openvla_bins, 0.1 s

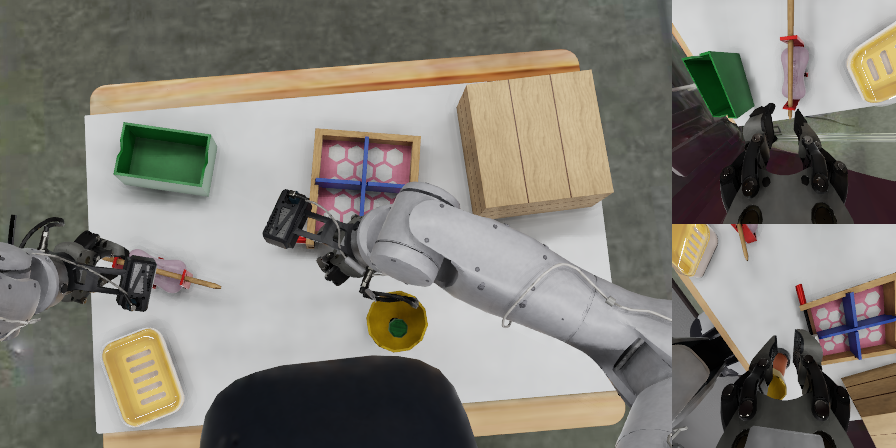R -11 41 1198, -42 12 90, 38 -87 30, 21. L -320 55 1243, 32 -10 94, -23 96 17, 24. Camera 1345, 0 -17 -99

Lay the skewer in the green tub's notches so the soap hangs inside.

138 126 124 130 128 131 46 133 129 129 127 122 126 50
